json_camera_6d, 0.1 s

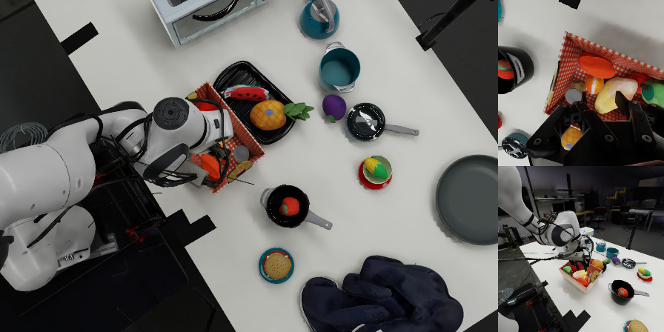R -94 -42 1254, 16 18 97, -84 -49 23, 51. Camera 1375, 0 -11 -99
{"arm": {"position": [-0.094, -0.042, 1.254], "rotation": [-0.518, 0.853, -0.073, -0.841, -0.491, 0.229], "gripper": 0.051}}

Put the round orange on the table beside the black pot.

{"arm": {"position": [-0.087, -0.045, 1.258], "rotation": [-0.511, 0.854, -0.096, -0.848, -0.482, 0.219], "gripper": 0.051}}
